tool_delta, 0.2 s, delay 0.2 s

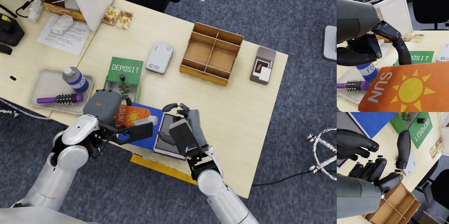R -12 634 169, -94 27 22, 19 -13 97, 55, tips 22 88 51, 7 162 134, -22 86 78, -43 102 81, -63 119 75. L -123 662 194, 23 97 9, -19 13 -97, 59, tips 20 -57 57, 16 -154 141, -18 -102 59, -38 -117 64, -56 -130 67. Camera 851, 0 96 30, 100 0 0

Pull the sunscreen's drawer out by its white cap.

R499499512498499499497t500500500 L500500500500500500454t500500499
